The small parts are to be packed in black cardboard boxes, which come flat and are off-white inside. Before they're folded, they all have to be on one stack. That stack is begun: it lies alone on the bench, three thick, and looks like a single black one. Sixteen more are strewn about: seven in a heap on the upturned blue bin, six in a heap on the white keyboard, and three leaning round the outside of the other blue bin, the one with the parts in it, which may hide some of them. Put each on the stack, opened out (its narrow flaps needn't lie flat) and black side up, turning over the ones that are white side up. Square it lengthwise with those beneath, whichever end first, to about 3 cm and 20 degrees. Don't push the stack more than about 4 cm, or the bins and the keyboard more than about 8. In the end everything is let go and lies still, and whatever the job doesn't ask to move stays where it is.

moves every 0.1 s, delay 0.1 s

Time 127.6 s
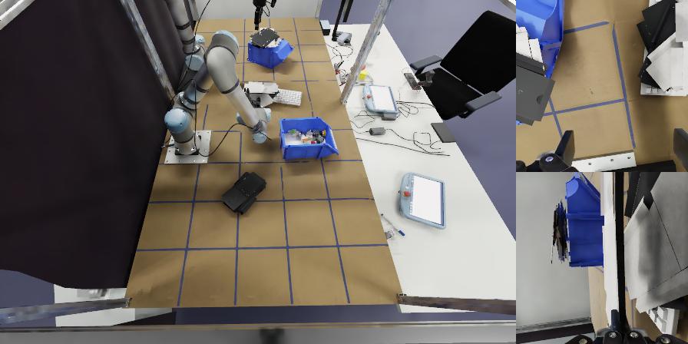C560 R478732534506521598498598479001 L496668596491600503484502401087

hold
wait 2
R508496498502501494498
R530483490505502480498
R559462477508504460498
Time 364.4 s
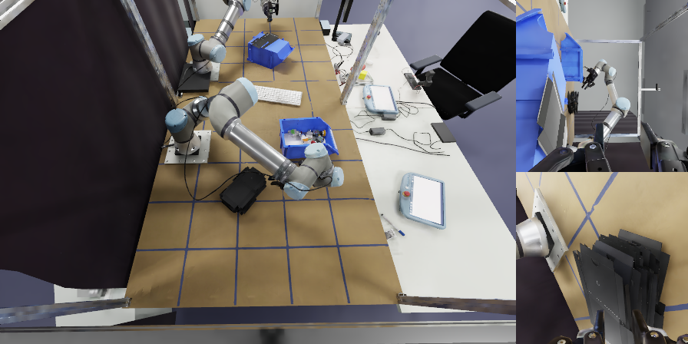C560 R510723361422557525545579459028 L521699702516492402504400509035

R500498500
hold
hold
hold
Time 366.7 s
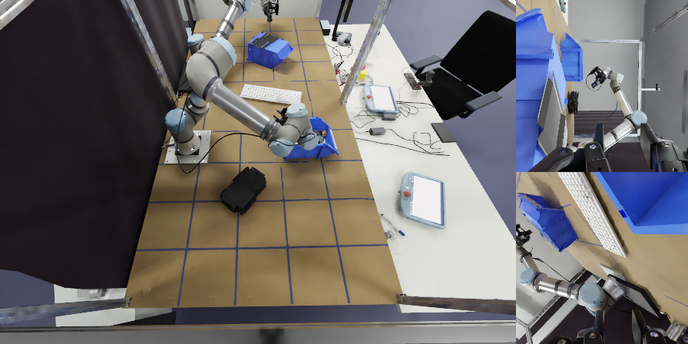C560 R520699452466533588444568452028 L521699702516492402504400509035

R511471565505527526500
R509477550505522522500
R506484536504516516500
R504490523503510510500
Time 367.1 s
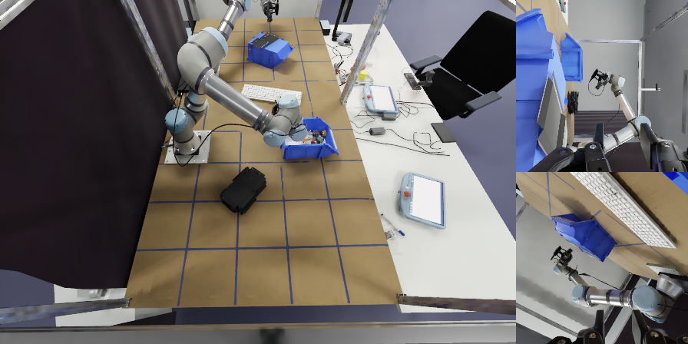C560 R523692468481524595421554471028 L521699702516492402504400509035

R502494513501506506500
R501497507501503503500
R500498504
R500499502
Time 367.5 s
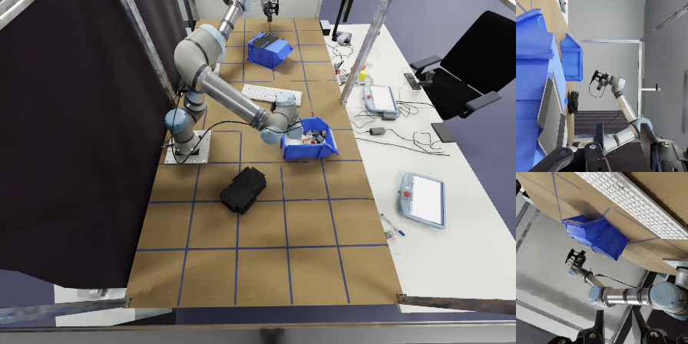C560 R524690472486521597416548477028 L521699702516492402504400509035

R500499502
hold
hold
R501500503
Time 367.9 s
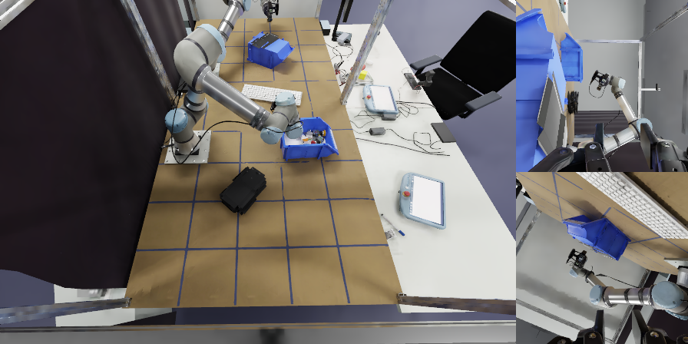C560 R524690473487521597415548478028 L521699702516492402504400509035

R504499511501501503500
R509499524502503506500
R515499540503505511500
R520499558504507516500
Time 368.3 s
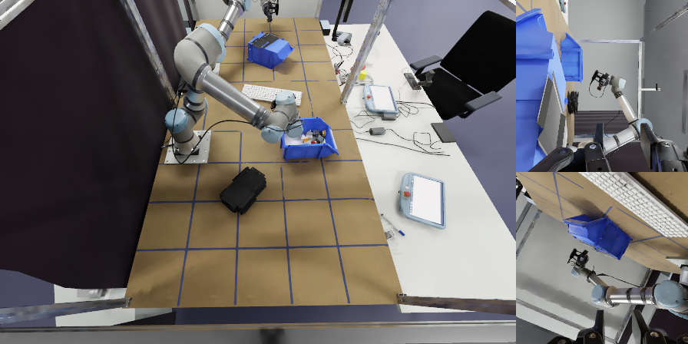C560 R525689476487520597414547479028 L521699702516492402504400509035

R524499575506508522500
R527499591507510527500
R528500606509511532500
R526501618510511537500
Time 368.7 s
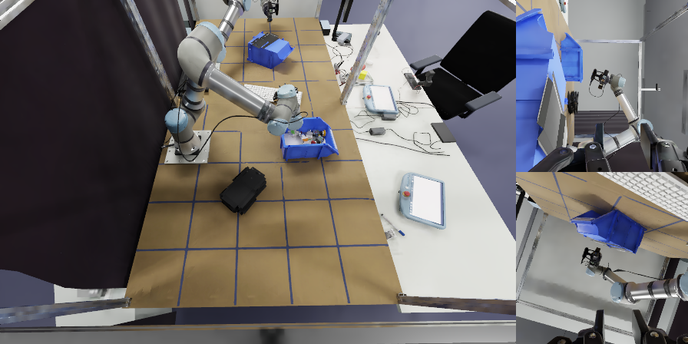C560 R530689493491514599406533487028 L521699702516492402504400509035

R522503629510512541500
R516503601508509533500
R511505607508509535500
R505508613509509539500
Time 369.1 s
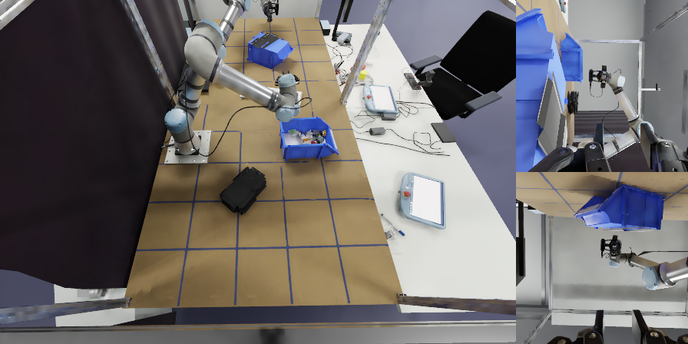C560 R535688521498505600400503497028 L521699702516492402504400509035

R499512627510510545500
R498511602508508536500
R491515608508508540500
R483519612509509542500
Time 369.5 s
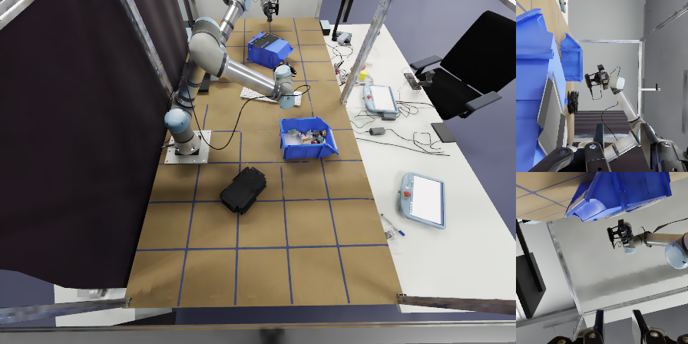C560 R536690548505498600404471504028 L521699702516492402504400509035

R474525622509509548500
R477521597507507538500
R469526598508508540500
R462530597508508541500
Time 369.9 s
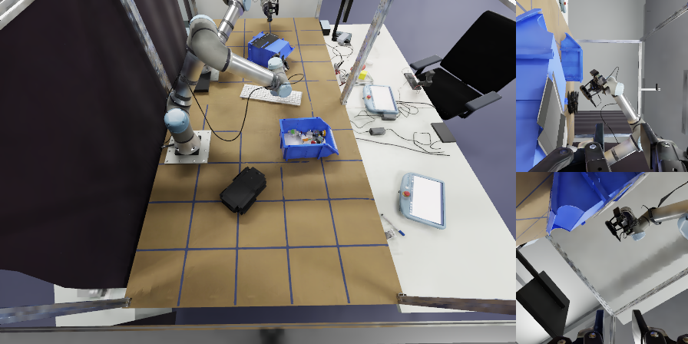C560 R531694575513494599421439507028 L521699702516492402504400509035

R453534601508509544500
R444539601508509546500
R438542595508509546500
R435543586508509544500
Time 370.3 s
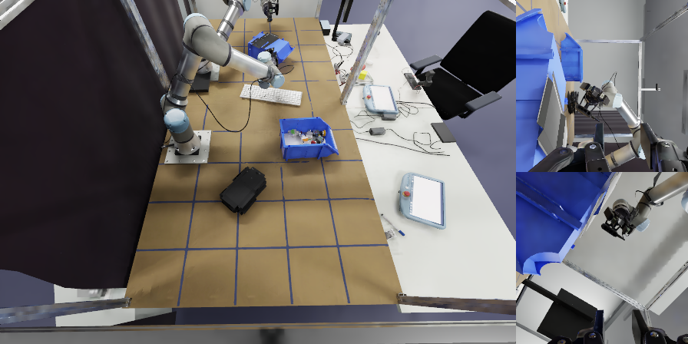C560 R520701599523494597448415507028 L521699702516492402504400509035

R435542575507509540500
R437540564507509536500
R442537553506508531500
R448532542505507526500
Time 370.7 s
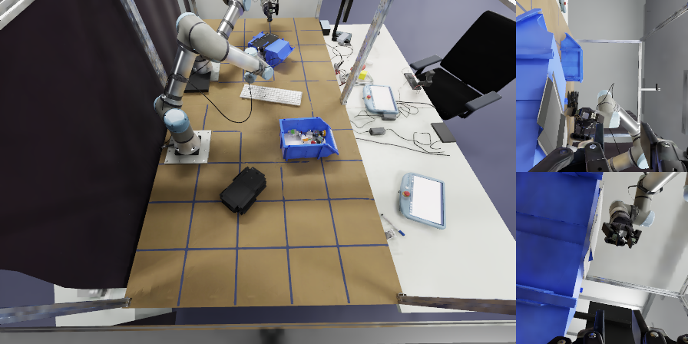C560 R505711618531498595480402504028 L521699702516492402504400509035

R458527532504506521500
R469520522502504515500
R480514513501502509500
R489509507501501505500
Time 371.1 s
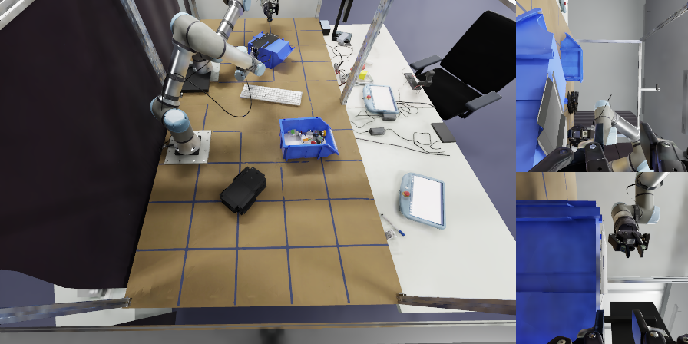C560 R494717626536501593499400501028 L521699702516492402504400509035

R495506504
R498504502
R499503501
R499503501
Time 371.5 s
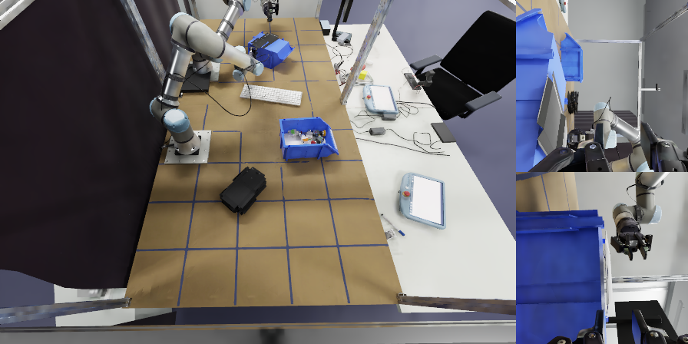C560 R492718627537502593502400501028 L521699702516492402504400509035

R500502500
hold
hold
hold
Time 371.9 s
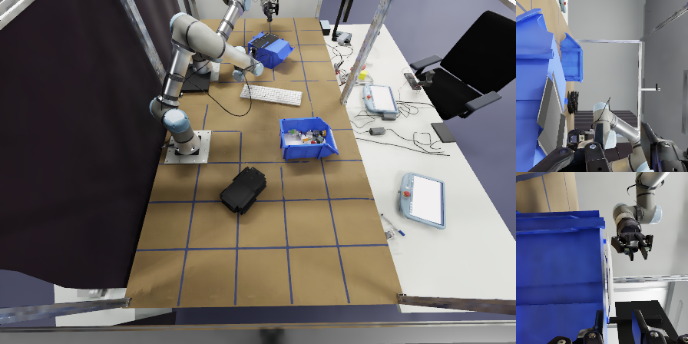C560 R492719627537501593502400501028 L521699702516492402504400509035

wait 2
R503500506
R505500511
R507500517
R509500520
R509500521500501499500
R509500521
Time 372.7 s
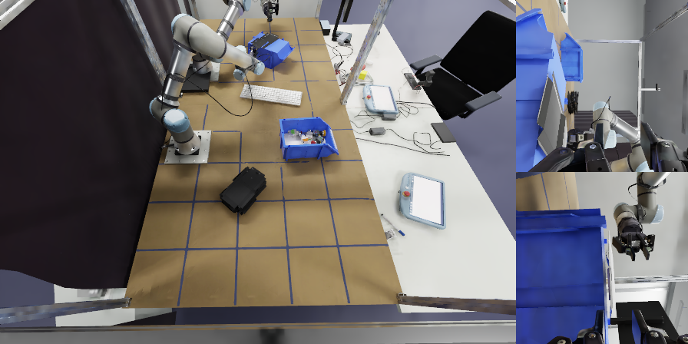C560 R493719630537502593502400501028 L521699702516492402504400509035

R509500522
R509499523
R509499523
R508499521
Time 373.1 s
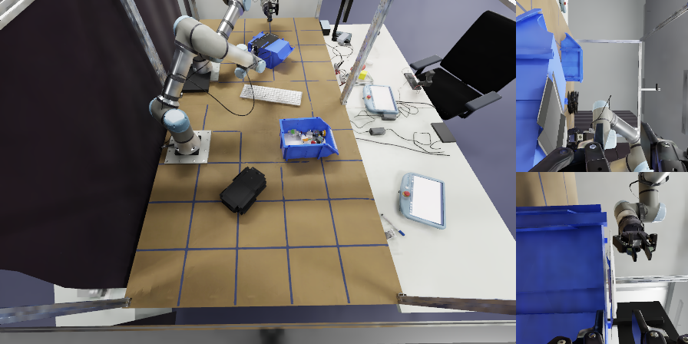C560 R496719636537501593502400501028 L521699702516492402504400509035

R506499517
R505499513
R503499510500500500472
R503499507500500500472
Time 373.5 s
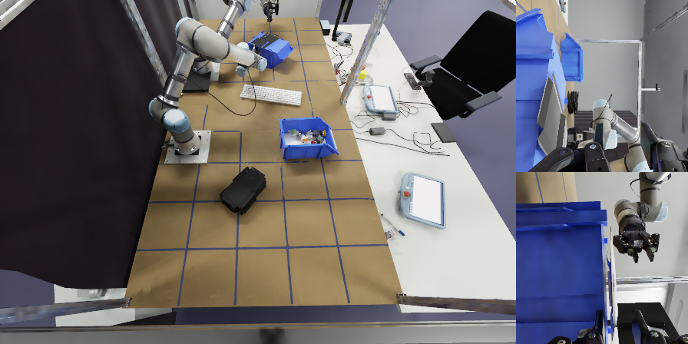C560 R497719640537501593502400501028 L521699702516492402504400509035

R502498505500500500472
R501497504
R500496502500500500480
R500495502500500500494
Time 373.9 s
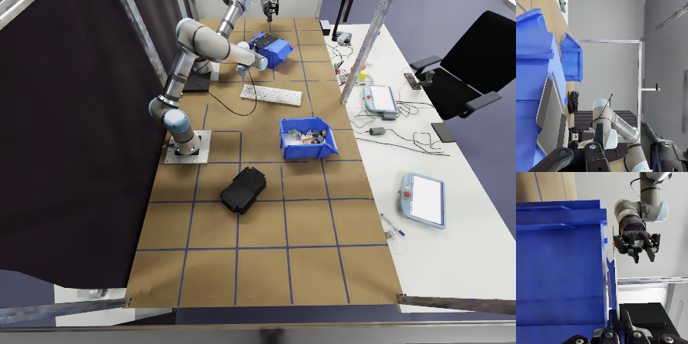C560 R498719641537502593502400501003 L521699702516492402504400509035

R499490500
R498485499
R497479498
R496477497
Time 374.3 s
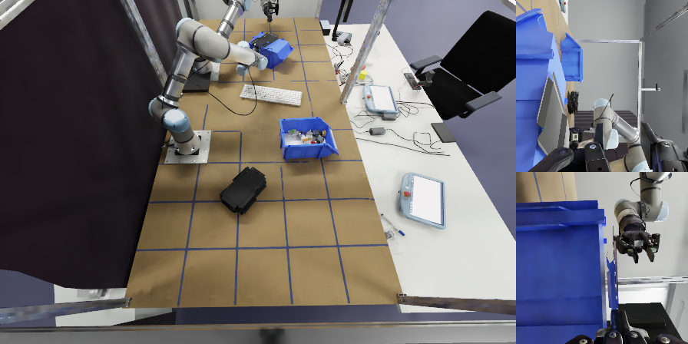C560 R498718641537502593502400501001 L521699702516492402504400509035

R495477497
R495476496
R495475496
R496476496
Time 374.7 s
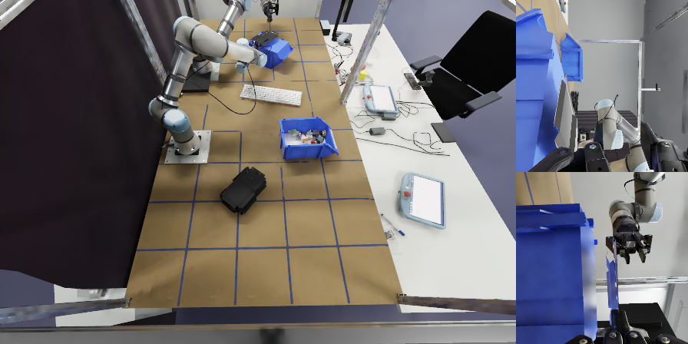C560 R497713640537502593502400501001 L521699702516492402504400509035

R497482497
R497487498
R498492499
R499494500
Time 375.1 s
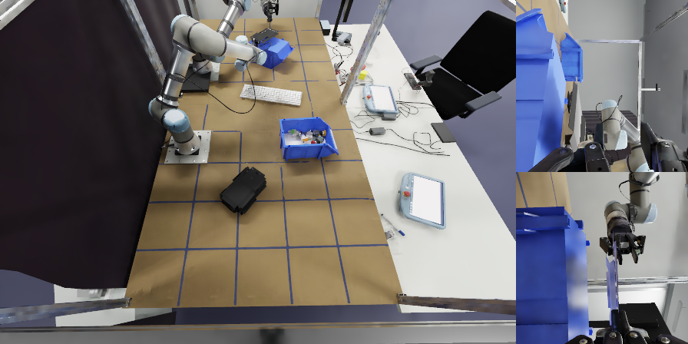C560 R496709639537502593502400501001 L521699702516492402504400509035

R499496500
R499496500
R499497500
R499498500
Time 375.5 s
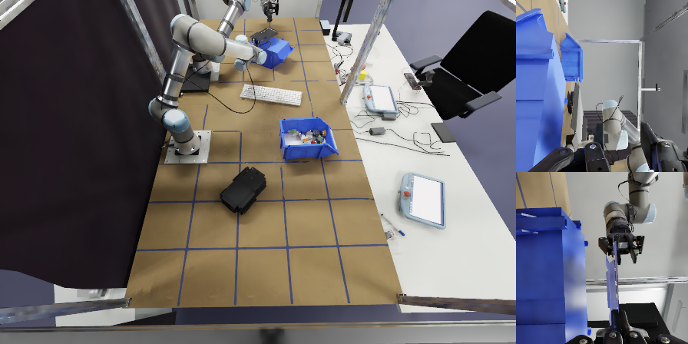C560 R496708639537502593502400501001 L521699702516492402504400509035

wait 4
R503500498
R508500493
R517499483500498500499
R528498471499497500499
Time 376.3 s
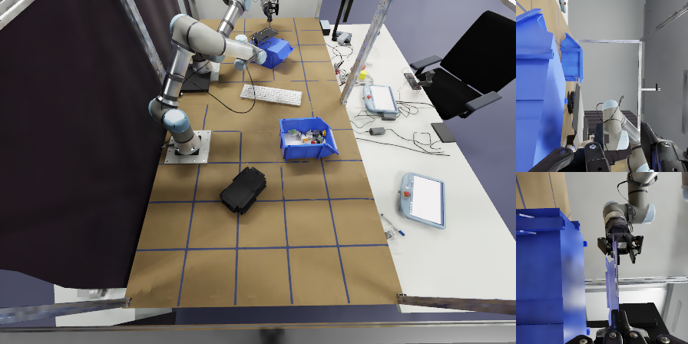C560 R496708639537502593502400501001 L521699702516492402504400509035

R538496457499495501499
R546495442499494501499
R552494428499493502499
R555493413499492502499
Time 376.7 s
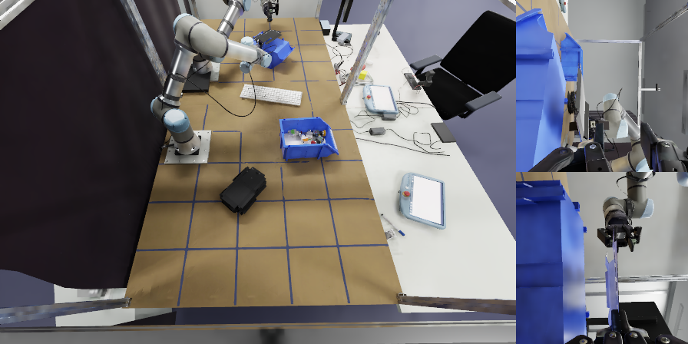C560 R505707630534502594502400502001 L521699702516492402504400509035

R555492399499491502499
R552491386500490502499
R547490374500489502499
R533492400500492502499
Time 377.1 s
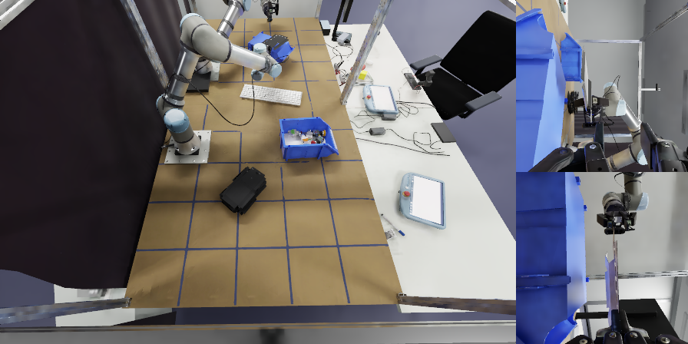C560 R518705607527504596504400503001 L521699702516492402504400509035

R526490393501491502499
R519489386501491503499
R512486371502490503499
R507489395502492502499
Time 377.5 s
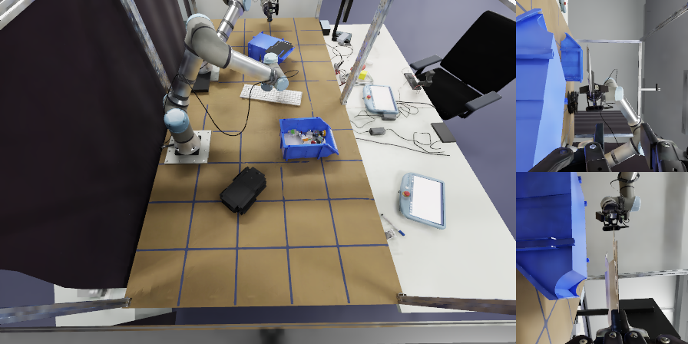C560 R526703580520503598505400502001 L521699702516492402504400509035

R499487388502491502499
R490486383503491502499
R481484372503490502499
R482487398503492502499
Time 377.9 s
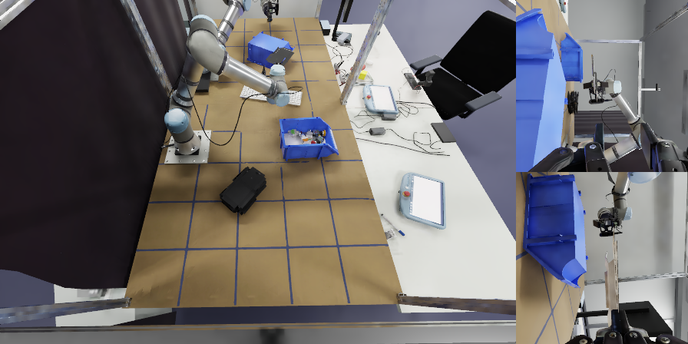C560 R527700552512502599507400501001 L521699702516492402504400509035

R474486396503492502499
R467485396503491502499
R460483392504491501499
R453482391505491501499
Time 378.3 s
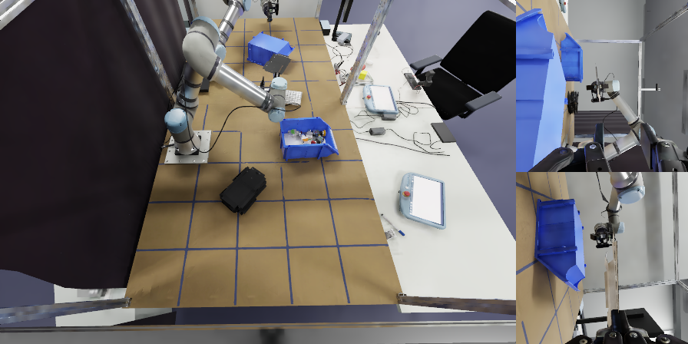C560 R522696526505500600509400499001 L521699702516492402504400509035

R450482396505491501499
R449483406505492500499
R451484418504493500499
R456486432504494500499
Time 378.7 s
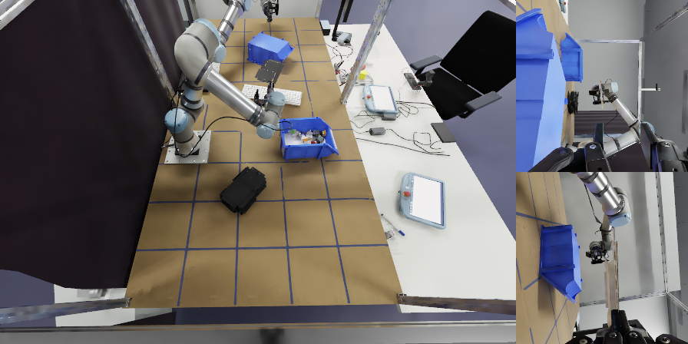C560 R511692501497496600510401496001 L521699702516492402504400509035

R463489447503495500499
R472492462502496500499
R482495476
R489497486
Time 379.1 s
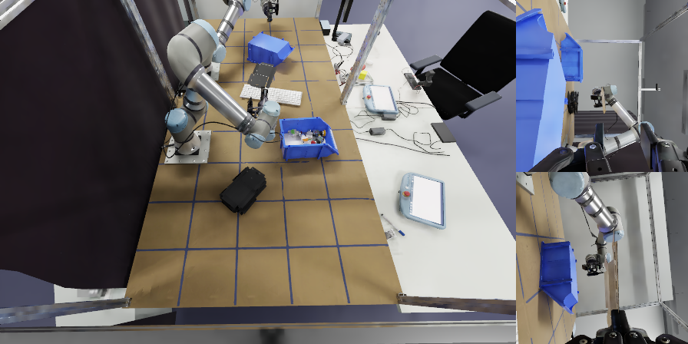C560 R501689487493493600510401494001 L521699702516492402504400509035

R495499493
R498500496
R499500498
hold
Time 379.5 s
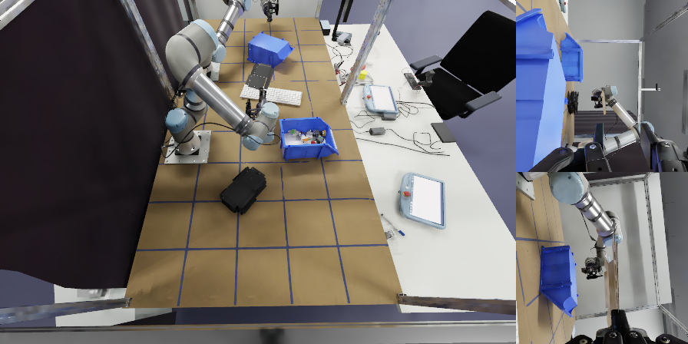C560 R500689485492493599510401494001 L521699702516492402504400509035

hold
R503501492
R511502473499503499499
R521505441498506498499
R531510403497509497499
R533515362495512497499
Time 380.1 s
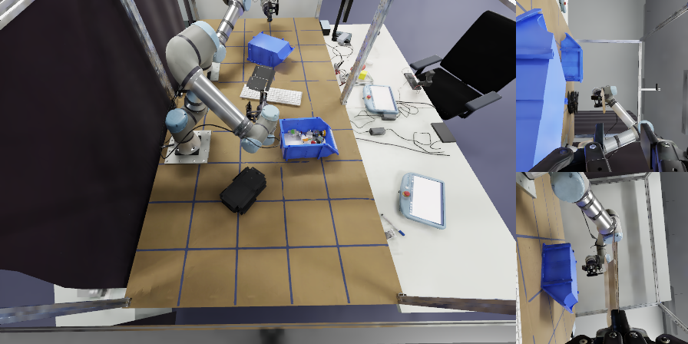C560 R502689478494493600509401494001 L521699702516492402504400509035

R526513382496510498499
R518518355494512498499
R510514390495509499499
R500520359493512499499
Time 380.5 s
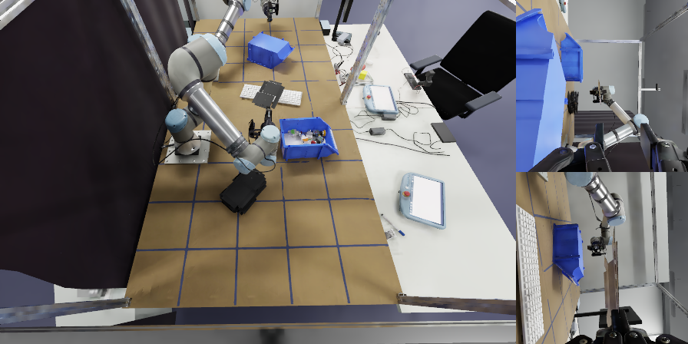C560 R509692448503497600506400497001 L521699702516492402504400509035

R496516391495509499499
R482523357493512500499
R482518389494509500499
R464525358492512501499
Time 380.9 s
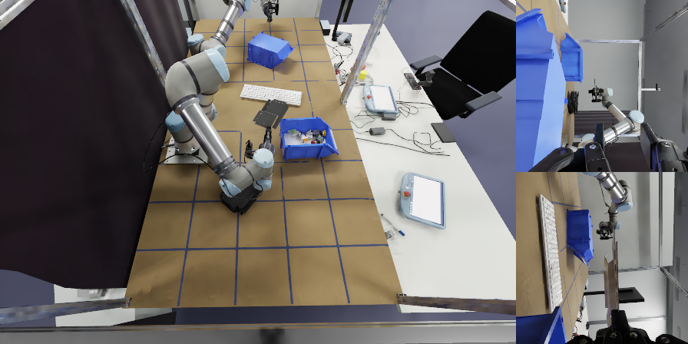C560 R509696418512502599505400502001 L521699702516492402504400509035

R469520391494509501499
R448526365492512502499
R457520397494509502499
R437526378492512503499
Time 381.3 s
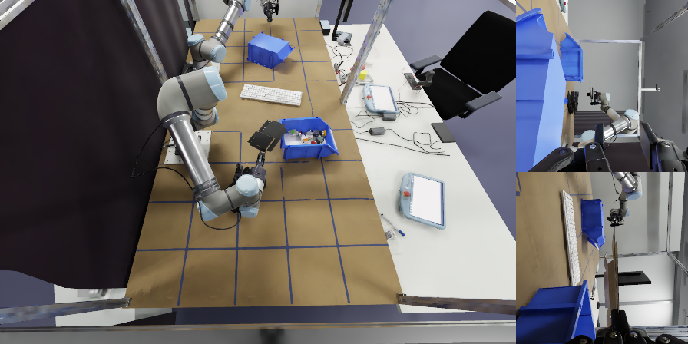C560 R501702388520508598507400507001 L521699702516492402504400509035

R449520409494509503499
R432524396493511504499
R421526396493511504499
R435521418494509504499
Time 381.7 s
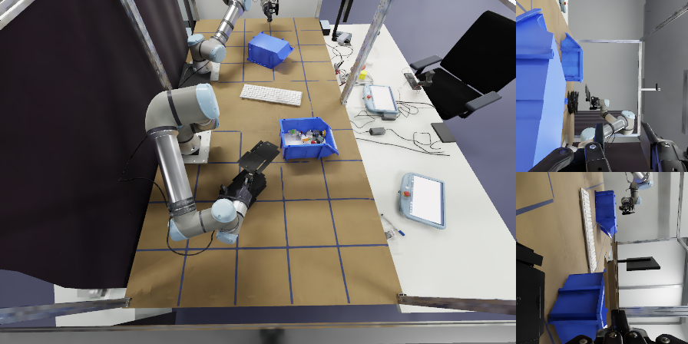C560 R487707362528514595510401512001 L521699702516492402504400509035

R435520425495508504499
R448516445496506503499
R463511462497504502499
R477508477498503501499
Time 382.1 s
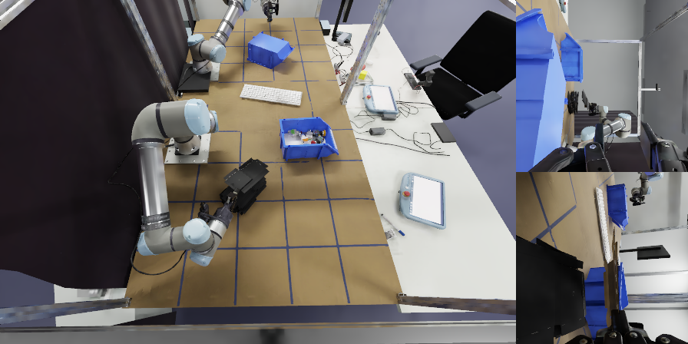C560 R472712343534520592514402516001 L521699702516492402504400509035

R488505487
R495503494
R498502497
R500501498
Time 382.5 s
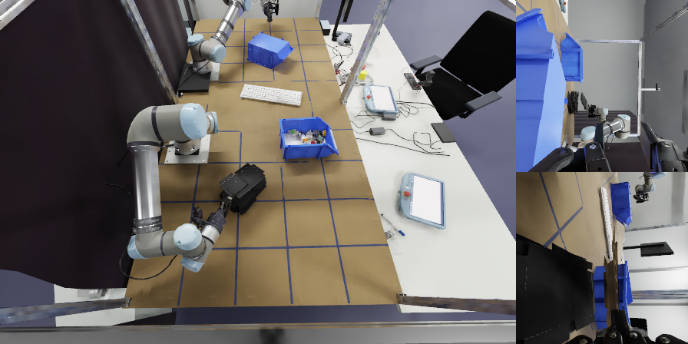C560 R467713339536521591515403517001 L521699702516492402504400509035

hold
hold
hold
hold
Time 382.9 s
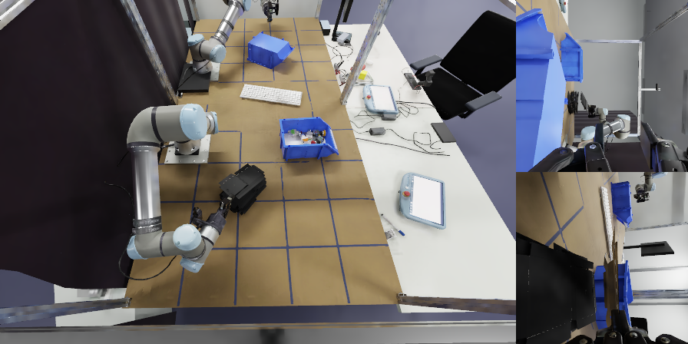C560 R467713339536521591515403517001 L521699702516492402504400509035

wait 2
R500505501
R500512501
R500518501
R500522502
R500524502
R500519502
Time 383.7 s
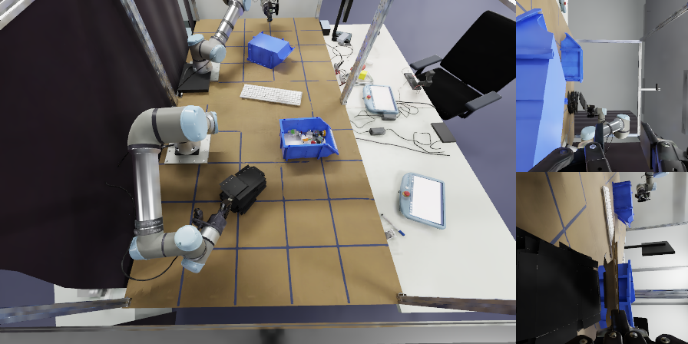C560 R468717339536521591515403517001 L521699702516492402504400509035

R499519501
R498520499
R497521498
R497519498
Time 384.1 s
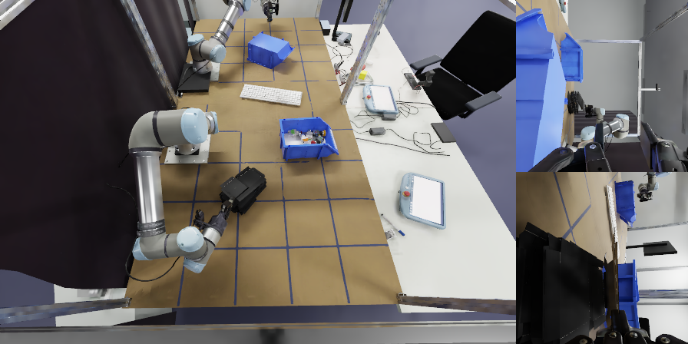C560 R468721339536521591515403517001 L521699702516492402504400509035

R496520498
R496521498
R496520498
R497517499
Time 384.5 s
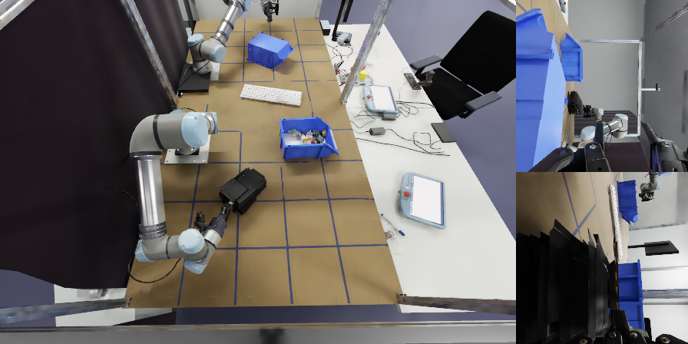C560 R467726338536521591515403517001 L521699702516492402504400509035

R497513499
R498509500500500500527
R498507500500500500527
R499506500494500506527
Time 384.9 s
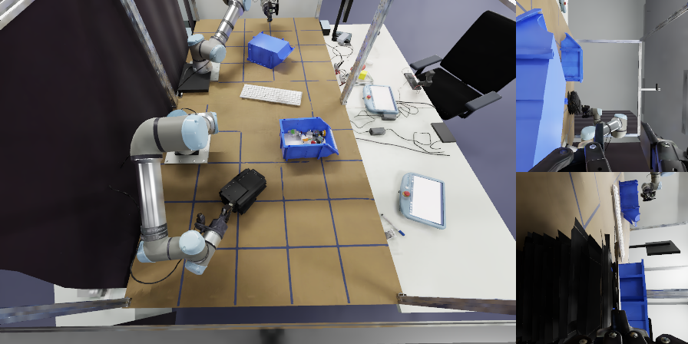C560 R467729338536521591515403517001 L521699702516492402504400509035

R499506501488500511527
R498506500483500516520
R497505499479500520505
R493504494479500519500
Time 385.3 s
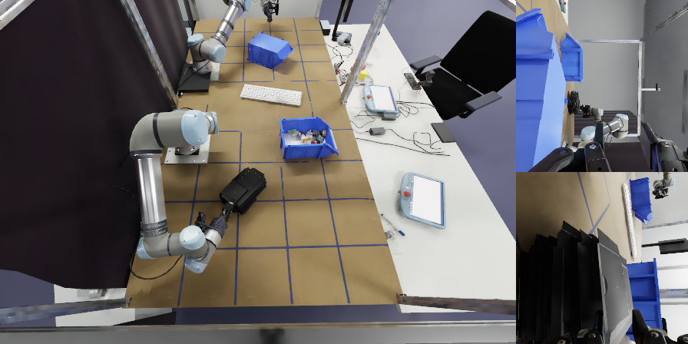C560 R466731338534531589522405524028 L521699702516492402504400509035

R490503490481500518500
R487501487486500513500
R485499484491500508500
R484498483495500505500
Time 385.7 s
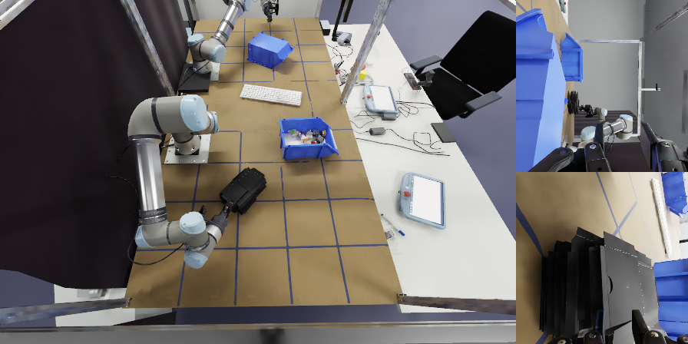C560 R465732336528549583535414538028 L521699702516492402504400509035

R485497484497500502500
R486492485498500501506
R488488488499500501506
R489484490500500500506
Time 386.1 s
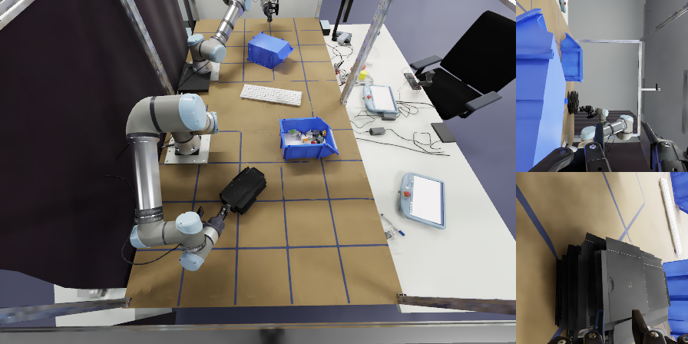C560 R461731332527552581537417541028 L521699702516492402504400509035

R491484492500500500506
R491482492500500500510
R491481492499500500507
R491479491499500500507
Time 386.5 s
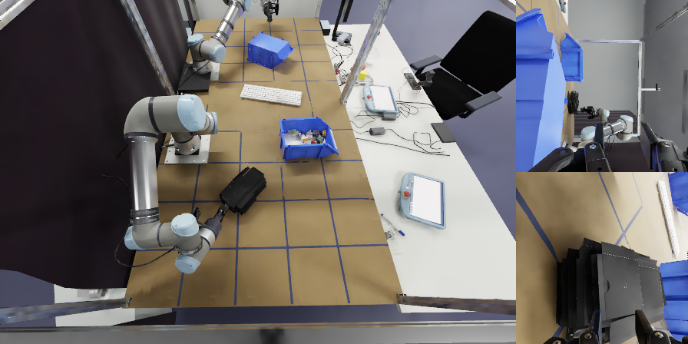C560 R459728330527552581538417541033 L521699702516492402504400509035

R492480492499500500507
R493479493499500500527
R495478495500500500523
R495476496500500500523
